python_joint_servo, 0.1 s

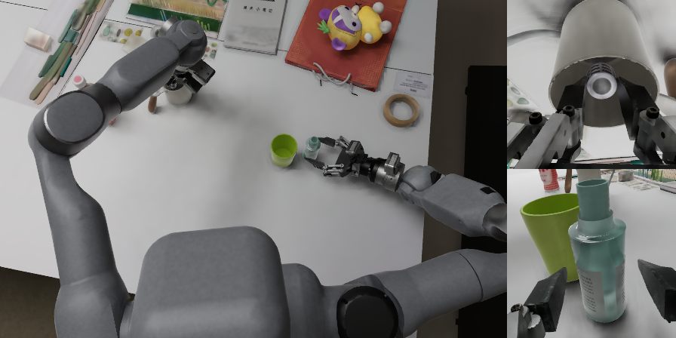R joints -143 -14 59 95 73 41 -27, 434 -230 49, 49 82 -29, 86 -51 0, 65. L joints -42 -82 98 -58 -13 4 67, 664 154 67, 22 26 -94, -77 64 0, 26. Camera 22 -45 1159, 31 -1 -95, -7 -100 -1
right.servo_j([-2.495, -0.240, 1.030, 1.656, 1.269, 0.710, -0.477])
right.gripper.move(0.065)
left.servo_j([-0.727, -1.423, 1.713, -1.014, -0.225, 0.066, 1.168])
left.gripper.move(0.026)

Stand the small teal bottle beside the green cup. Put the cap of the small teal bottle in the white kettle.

right.servo_j([-2.552, -0.220, 1.107, 1.655, 1.252, 0.686, -0.485])
right.gripper.move(0.066)
left.servo_j([-0.723, -1.423, 1.715, -1.020, -0.220, 0.077, 1.157])
left.gripper.move(0.042)
